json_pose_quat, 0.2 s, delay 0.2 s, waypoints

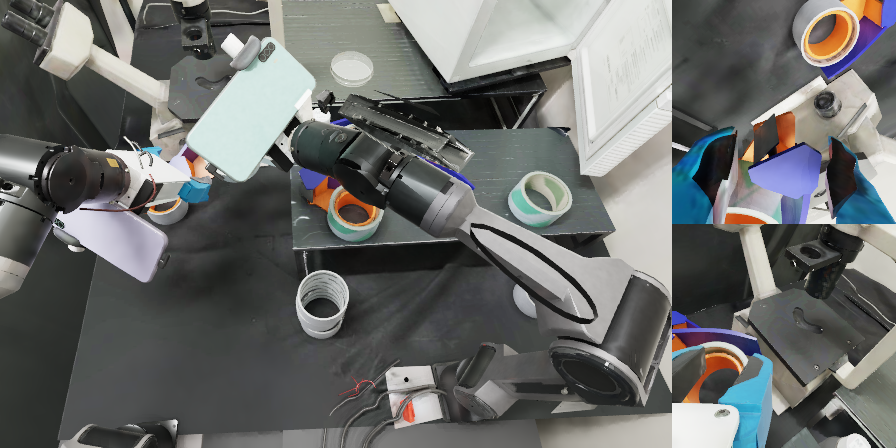R 417 58 268, 73 49 -47, 66 -70 29, 43. L 391 158 190, 56 -12 -82, 56 79 27, 56. Camera -3 5 714, 45 -14 -88, -18 -98 7
{"right": {"position": [0.417, 0.058, 0.268], "rotation": [0.063, -0.767, -0.385, -0.509], "gripper": 0.043}, "left": {"position": [0.391, 0.158, 0.190], "rotation": [0.294, 0.325, 0.898, 0.041], "gripper": 0.056}}

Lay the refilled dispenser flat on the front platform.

{"right": {"position": [0.427, 0.054, 0.251], "rotation": [0.058, -0.774, -0.361, -0.517]}, "left": {"position": [0.391, 0.158, 0.192], "rotation": [0.297, 0.328, 0.896, 0.036], "gripper": 0.024}}
